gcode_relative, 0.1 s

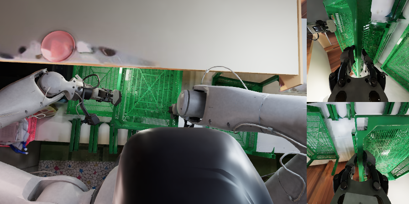R 280 -64 270, 1 11 -99, 7 99 11, 15. L 325 182 276, -5 -81 -59, 4 59 -81, 18. Camera 181 28 1072, 17 1 -99, 5 -100 0

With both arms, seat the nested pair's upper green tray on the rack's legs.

T1 G91 G1 X-0.6 Y-5.8 Z0.2 A0.0 B0.0 C0.0 S0.0
T2 G91 G1 X-0.9 Y-5.9 Z-0.3 A0.0 B-0.2 C-0.2 S0.0
